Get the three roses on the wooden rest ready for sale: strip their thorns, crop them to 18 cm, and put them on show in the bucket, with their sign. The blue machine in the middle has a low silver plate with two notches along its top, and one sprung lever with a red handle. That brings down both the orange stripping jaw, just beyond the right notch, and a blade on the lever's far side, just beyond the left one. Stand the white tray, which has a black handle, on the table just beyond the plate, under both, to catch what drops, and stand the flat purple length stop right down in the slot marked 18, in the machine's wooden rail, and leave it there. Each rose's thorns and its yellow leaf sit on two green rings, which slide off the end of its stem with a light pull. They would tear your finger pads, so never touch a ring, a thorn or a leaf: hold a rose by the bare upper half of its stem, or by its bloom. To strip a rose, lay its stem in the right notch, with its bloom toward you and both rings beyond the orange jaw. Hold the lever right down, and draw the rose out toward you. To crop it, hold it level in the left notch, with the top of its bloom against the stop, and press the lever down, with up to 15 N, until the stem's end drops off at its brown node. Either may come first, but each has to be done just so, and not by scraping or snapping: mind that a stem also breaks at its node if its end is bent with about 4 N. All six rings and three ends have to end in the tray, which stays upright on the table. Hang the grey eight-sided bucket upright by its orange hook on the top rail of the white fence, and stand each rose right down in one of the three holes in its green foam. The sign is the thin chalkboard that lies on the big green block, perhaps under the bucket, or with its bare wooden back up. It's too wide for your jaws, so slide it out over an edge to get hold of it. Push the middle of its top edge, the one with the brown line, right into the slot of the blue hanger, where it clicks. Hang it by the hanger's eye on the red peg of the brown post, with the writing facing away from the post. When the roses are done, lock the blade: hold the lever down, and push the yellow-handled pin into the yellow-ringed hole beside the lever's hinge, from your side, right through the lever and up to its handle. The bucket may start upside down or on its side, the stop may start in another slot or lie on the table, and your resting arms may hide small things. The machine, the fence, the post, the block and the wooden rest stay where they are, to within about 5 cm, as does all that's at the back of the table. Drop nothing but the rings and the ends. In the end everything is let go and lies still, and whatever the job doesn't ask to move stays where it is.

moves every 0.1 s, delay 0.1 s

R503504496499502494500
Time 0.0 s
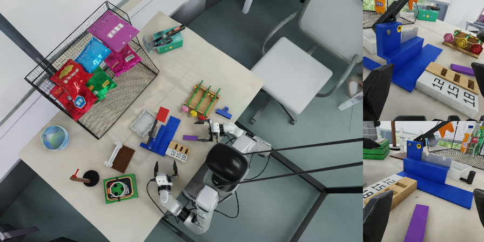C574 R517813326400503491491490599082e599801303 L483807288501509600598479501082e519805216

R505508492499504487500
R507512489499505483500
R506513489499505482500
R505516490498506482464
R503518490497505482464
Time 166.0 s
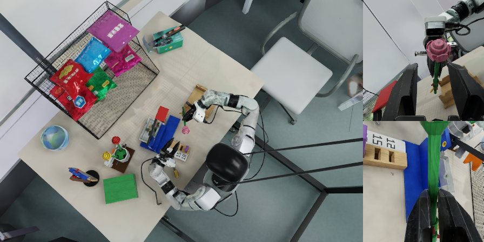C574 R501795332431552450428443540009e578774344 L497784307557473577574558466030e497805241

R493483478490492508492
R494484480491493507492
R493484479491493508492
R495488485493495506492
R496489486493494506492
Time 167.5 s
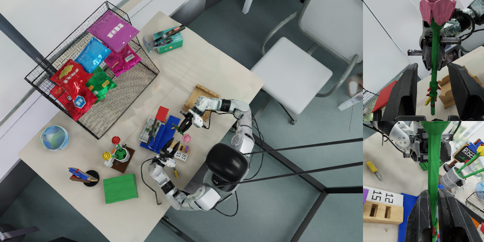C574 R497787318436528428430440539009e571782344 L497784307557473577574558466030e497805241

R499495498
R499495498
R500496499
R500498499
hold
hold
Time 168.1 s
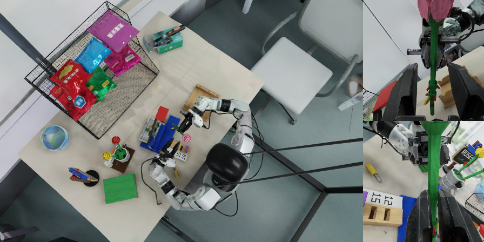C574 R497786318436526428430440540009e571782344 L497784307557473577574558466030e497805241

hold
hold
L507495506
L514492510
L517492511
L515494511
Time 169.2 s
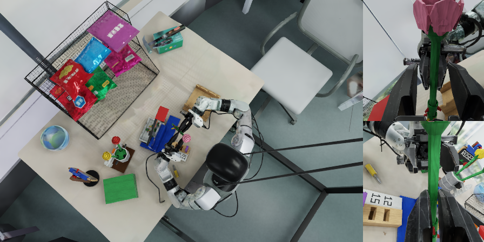C574 R497786317436526428430440540009e571782344 L504780313557472578574558466030e498806243

L506497506
L504498504
L503498503
L503498503
L503498503
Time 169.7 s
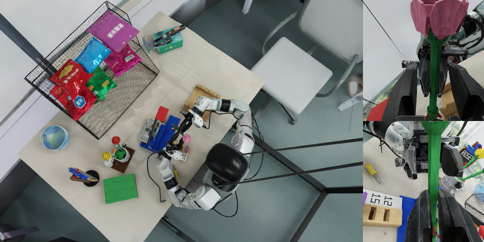C574 R497786317436526428430440540009e571782344 L505780315557473578574558466030e498806244

L503498502
L502498502
L502498501500501500470
L502498501500500500470
L501499501500500500484
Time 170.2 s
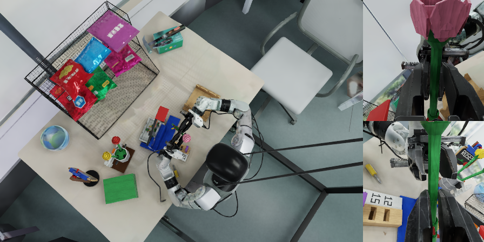C574 R497786317436526428430440540009e571782344 L505780315557473578574558466009e498806245

L501499501500500500493
L501499501500501501493
L501499500500501501493
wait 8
R500500500500500500518
R500500500500500500518
R500500500500500500514
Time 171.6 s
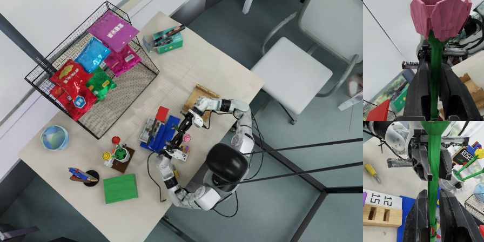C574 R497786317436526428430440540024e571782344 L506780315557473577574558465009e498806245

hold
hold
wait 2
R509496511
R517493521
R519488530499502500500
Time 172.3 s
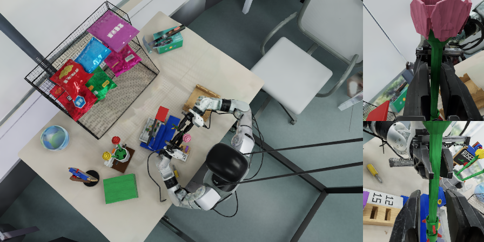C574 R499786320437527427430441540025e572781344 L506779315557473577574558465009e498805245

R516484531498504500500
R501483528494510498500
R489482524491515496500
R481484521489519495500
R479485520490520494500
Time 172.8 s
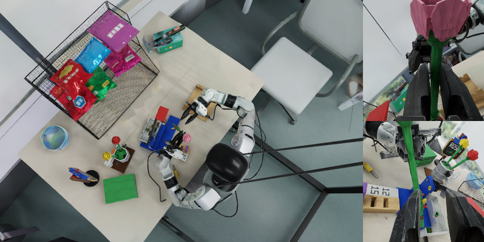C574 R499780331427523435435448555025e575777344 L506779315557473577574558465009e498805245

R480489517490519494500
R482492515490519494500
R485496511490519494484 L502503501498500507492
R486498509490519494484 L504506501496500514493
R488498507490519494490 L505510502494500521493
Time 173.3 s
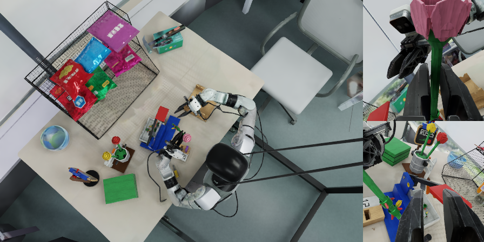C574 R492777337413521455450463578011e576774345 L506779315559477577570562465009e497805245

R490497506490520493500 L505513501492500522492
R490495507490520493500 L504514501492499522492
R490493508490519494500 L503514501492499521493
R487495511490519494500 L503515501492499521492
R485498513490519494500 L502516501492500522492
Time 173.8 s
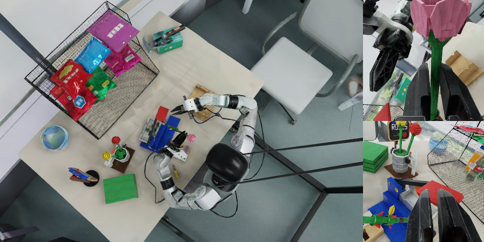C574 R487776340406525478472481594009e575772345 L508784315562504578547577458009e492801244

R481504514490519494500 L502519502492500522492
R479512514489519493500 L501521503493499522492
R477517517489520492500 L501524505492499522492
R476518518490520492500 L500525506493499522492
R485514514494514494500 L499526506493499522492
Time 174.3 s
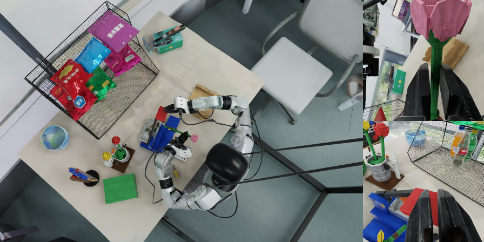C574 R477779345405531499498498600009e567774346 L510792317558531576520584450009e489797244

R494508509498507497500 L498527506493498522492
R500501506501503499500 L496526506493498522492
R499499503 L494526506493498522492
R499499502 L494518504495498515492
R499498502 L493516503496498514492
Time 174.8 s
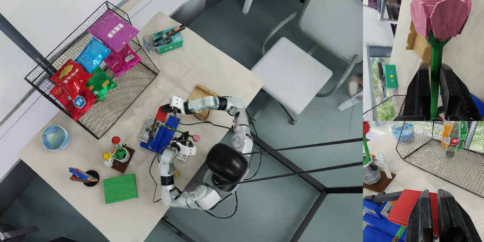C574 R476782347406534504504500600009e563775346 L510803319545553572495582443009e488795246

R500498502 L493514503497498513492
R500498502 L493514503497499514492
L494509502498499509492
L494507502498498508492
L494507502498498508492
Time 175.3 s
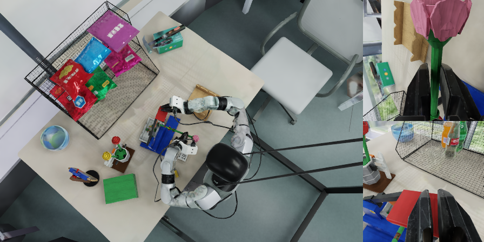C574 R475782347406534504504500600009e563775346 L509807319536562570482578440009e487795248

L493508503498498510492
L493509503498498510492
L493508502498498509492
L494505502499499506492
L495502502500499503493
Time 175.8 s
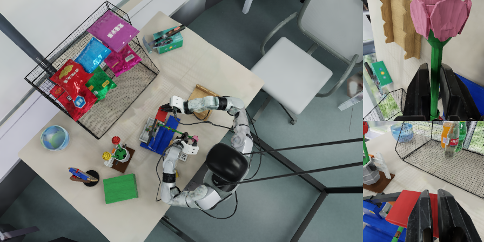C574 R476781347406534505505500600009e563775346 L508811320528568568473574438009e487794248

L495500501
L495500501
L495500501
L495500502
L495500501
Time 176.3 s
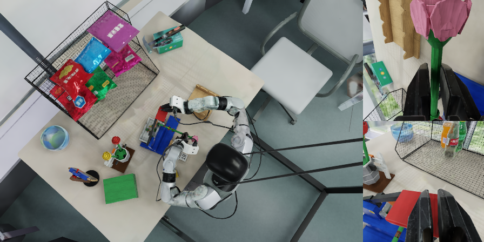C574 R476781347406534505505500600009e563775346 L508811320528568568473574438009e487794249

L496500501
L498499501
hold
hold
hold
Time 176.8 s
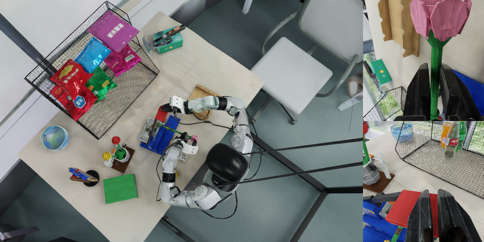C574 R476781347406534505505500600009e563775346 L507811320527568568473574438009e486793249

L492501503499499501492
L484502507498499502492
L476503510497499502492
L473504511497500501492
L471505511497501500492
L470505511496501500492
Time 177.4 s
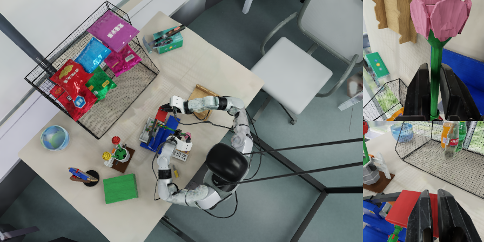C574 R476781347406534505505500600009e563775346 L496811325522570567471571436009e484789253

L470506511496501499492
L471507510496501499492
R496507492 L478514507496500499492
R492513484 L485520503496500500492
R495527491 L493518500
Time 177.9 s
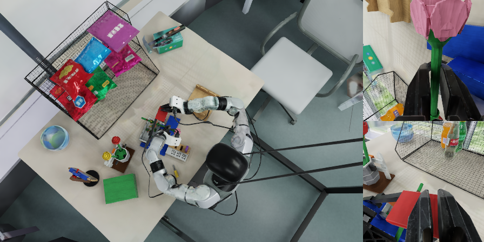C574 R474782345406533505505499600009e563776346 L485815329523573564471568432009e483782261

R502538502 L497513500
R505534509 L500507500
R503534508 L501506501
R502534505 L501505501
R503535505 L501506500
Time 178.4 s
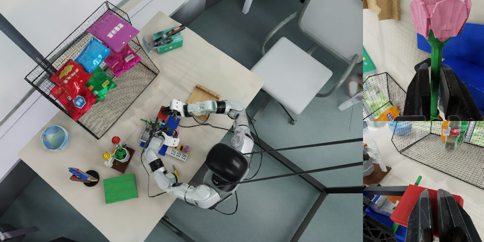C574 R475796348406533505506500600009e564782344 L484819329522574563471567432009e484782263

R502524501 L501503500
R501521499 L502502500
R501521498 L502501500
R501523497 L502501500
R501520496 L502501500
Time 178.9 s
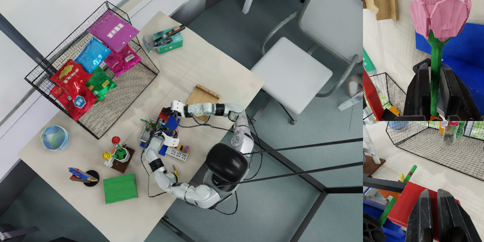C574 R476803350406533506506499600009e565786342 L483819329522574563471567432009e484782263

R501517495 L502501500
R502516495
R502516495
R502516495
R501517495
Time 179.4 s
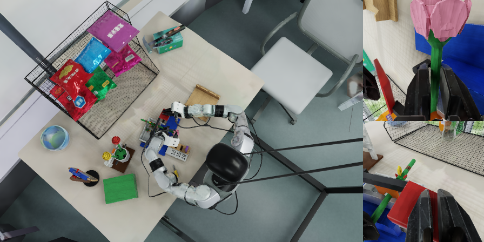C574 R476807350406532506506499600009e565788341 L484819329523574563470567432009e484782263

R501514495
R501511495
R502508494
R502508494
R502507494
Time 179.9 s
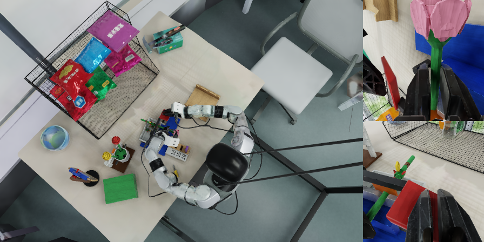C574 R476809351406532506506499600009e565789341 L484819329523574563470567432009e484782263

R501507494
R501506494
R501506495
R501505495
R501505496
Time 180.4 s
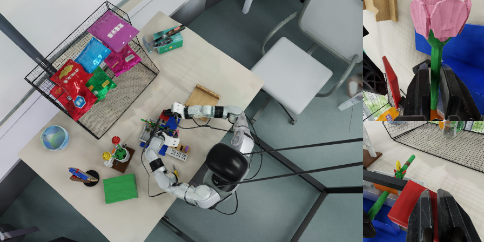C574 R476809350405532506506499600008e565789341 L484819329523574563470567432009e484783263

R501505496
R501505497
R501505497
R501505497 L505500498
R501505497 L510501495499500501492
R501505497 L516500493
R501505497 L519499492498500500492
R501505497 L522499490
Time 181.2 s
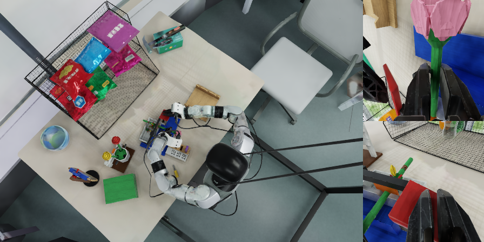C574 R476809350405532506506499600008e565789341 L488820327522576562469565431009e484786259

R501505497 L524498489
R501505497 L525498489500500501493
R501505497 L525498489
R501505497 L525497489500499501493
R501505497 L525497489
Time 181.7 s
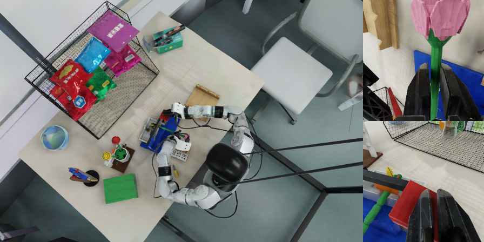C574 R476809350405532506506499600008e565789341 L501820322523577560469564430009e486792253

R501505497 L523497489500499501493
R501505497 L523498489500499502493
R501505497 L514498493
R501505497 L505498497
R501490496 L499498500
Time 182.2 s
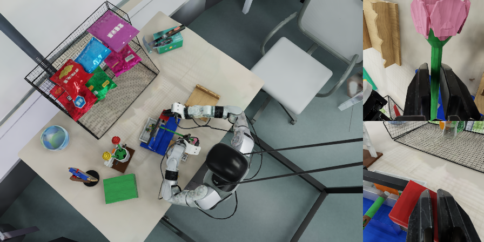C574 R476809350405532506506499600008e565788341 L509819318523577559468563429009e488795250

R501475495 L498499500
R500469496
R496458498 L498498501
R495455496 L497496501
R496459495 L496495501
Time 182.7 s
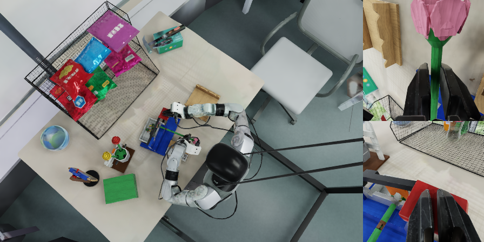C574 R476799347407535504503499600008e564784343 L509819318522578559468563429009e488795251

R496460493 L493491503
R495458491 L490488504
R495461491 L489489504
R497475497 L478493506
R499487502 L467495509
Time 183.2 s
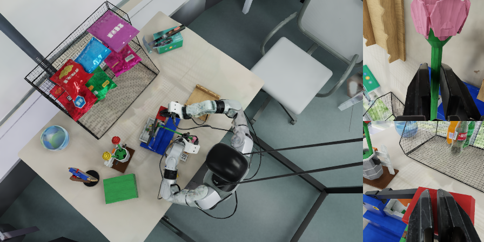C574 R474786342407536503503499600008e561779345 L507815320522578559467563430009e486793252

R499491504 L472497507
R499490504500502503500 L474499500
R499489504500501503500 L474499494
R499490504499501503500 L476498494
R499492504 L484497491
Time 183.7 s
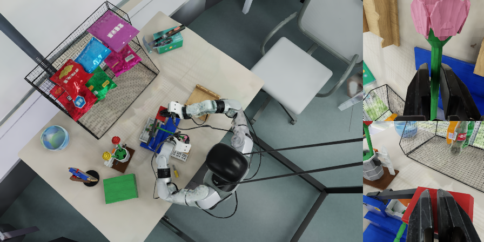C574 R474786342407535503503499600008e561778345 L495816319521578558468562428009e484789251

R499494504 L490497489
R499496502 L491498487
R500498501 L494498489
L495497493
L495498494
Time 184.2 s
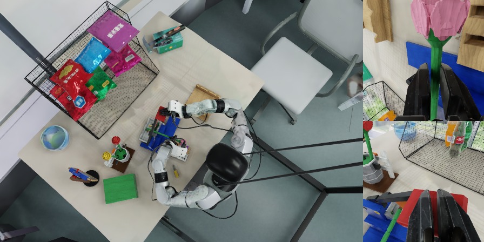C574 R474784343406534504504500600008e561778345 L492816315522578558468562429009e483788247

L496499494
L495501492
L496500493
L496499494
L496498497
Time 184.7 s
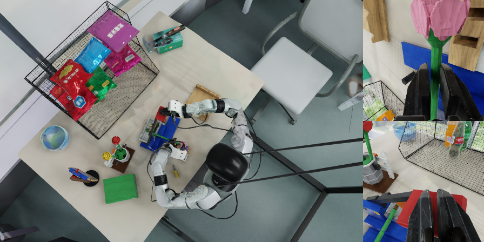C574 R474784343406534504504500600008e561778345 L492817312522578559468562429009e483788245

L497498499
L497498500
L497498500
L497498500
L497499500
L498499500
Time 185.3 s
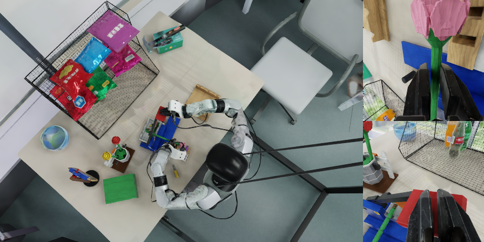C574 R474784343406534504504500600008e561778345 L491817312522577559468563429009e483788244

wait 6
L501503499499500499492
L502506499499501498492
R501509504 L504507499
R503518508 L505508499499503498492
R504524511 L507506499
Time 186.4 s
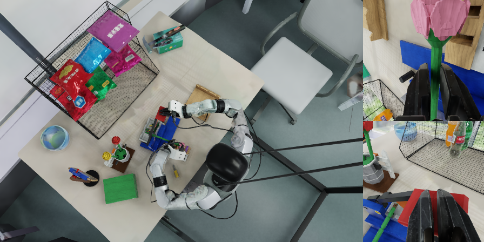C574 R474786343406533503504502600008e562779345 L491818311523577559470563429009e483788244

R504527512 L507505499
R504528511 L505503499
R503528509 L504502499
R502528506 L502501500
R501528505 L502501500
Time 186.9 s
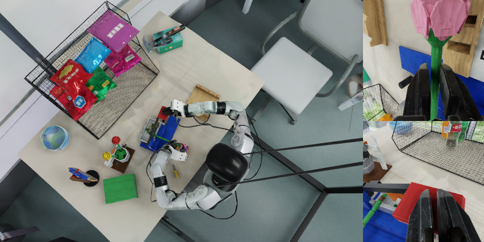C574 R476797348406533504505501600008e565784343 L493819311525577558469564429009e483789244

R500520502 L501502500
R500519501
R501522500
R502525499501500497500
R503523498501500495500
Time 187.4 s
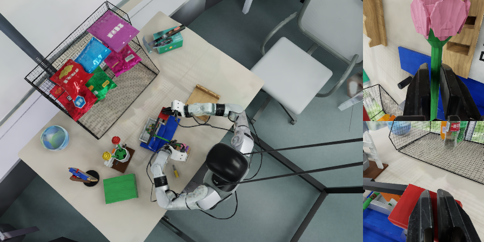C574 R475801350404529505505500600008e565787342 L493819311525577558469563429009e484789243

R503524497500499494500
R503523496500499495500
R503524496499499495500
R502521495500499496500
R501516496
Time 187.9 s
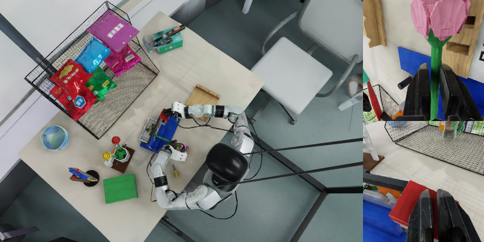C574 R476808350406533506506500600008e565789341 L493819311525578558468563429009e484789244

R500513496
R501511496
R501509496
R501507496
R501507496
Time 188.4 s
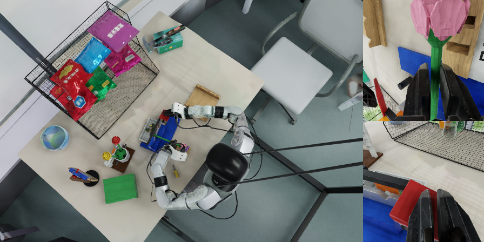C574 R476809350406532506506500600008e565790340 L493819311525578558468563429009e484789244

R501507496
R501507496
R501506496
R501506496
R500491496 L500499501
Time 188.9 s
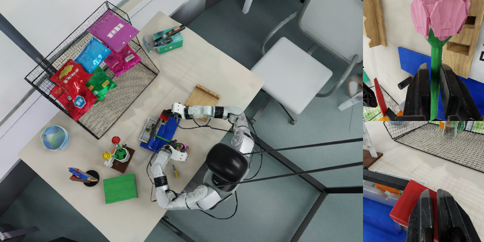C574 R476809350405532506506499600008e565789341 L493819311525578558468563429009e483789244

R500476495
R500464494 L499498501
R497453494 L499495500
R495451491 L499491500500500499492
R495454490 L499489500
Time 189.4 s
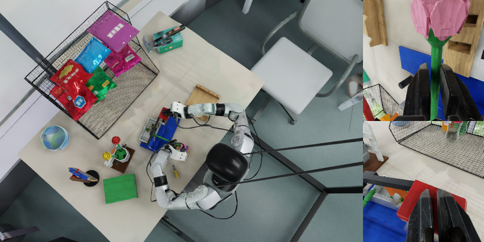C574 R476798347407536505504499600008e564784343 L493818311525578558469563429009e483788244

R498450497 L502478499498499493493
R502446505 L505468498495499487493
R503461508 L513462495497498482493
R502479506 L519464492500497480493
R501490504 L517472492502497484493
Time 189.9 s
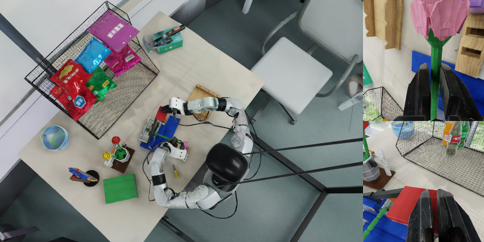C574 R476784346407537504504499600008e562776346 L497806310539573556482566427009e482785244

R500489504499501503500 L513475494505494485493
R500489504500501503500 L509476495507489486493
R499489504500501503500 L503478495509485486493
R499491503 L499480497511483488493
R499493501 L494483497511482489493
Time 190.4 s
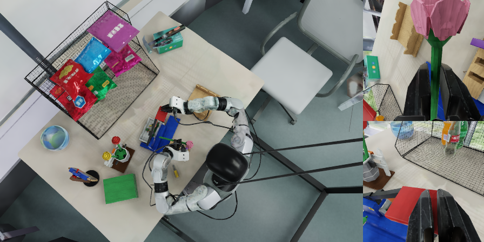C574 R476782347407536504505499600008e562776346 L502797308544557569509574433009e484787236

R499496500 L492484497512482489493
R500497500 L489484497512482489493
L486484497512482490493
L482485496512482490493
L479486495511482490493
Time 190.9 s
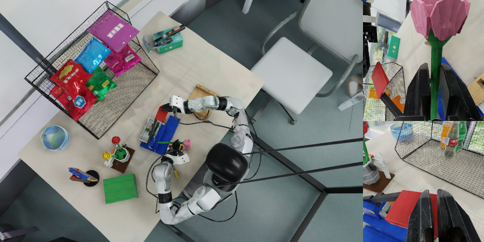C574 R476781347406535505505500600008e562776346 L498791307532537588539579453009e488789226

L474487494511482490493
L472487494511483490493
L468488493512483490493
L465488492512482490493e509502489
L464487491512482490493e508502491
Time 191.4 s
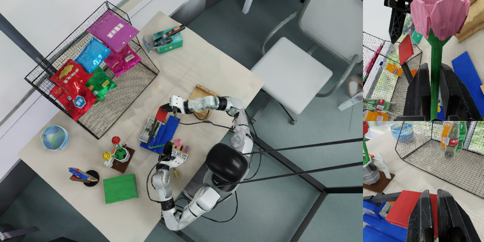C574 R476781347406535504504499600008e562776346 L487786306511517598562576480009e493792221

L464487490511483489493
L466485489512483489493
L467485489512483488493
L469485489511483489493
L471485489511483489493
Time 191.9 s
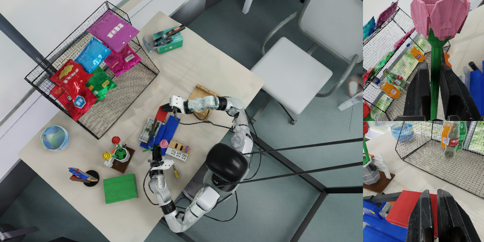C574 R476781347406535504504499600008e562776346 L473779303488498599576564511009e496794219

L473487489510482489493
L477487489511483489493
L477489490511483489493
L476491490511482489493
L474493491510482490493
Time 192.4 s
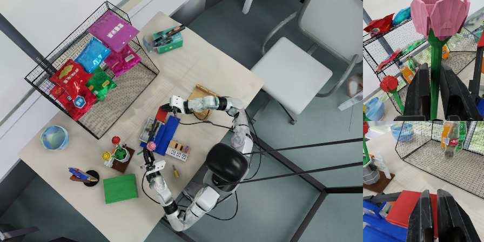C574 R476781347406535504504499600008e562776346 L461773299460485591579545542009e498798221

L473493492510482490493
L471496492510483490493
L470498492510483490493
L469501492509483491493
L472502493507485492493
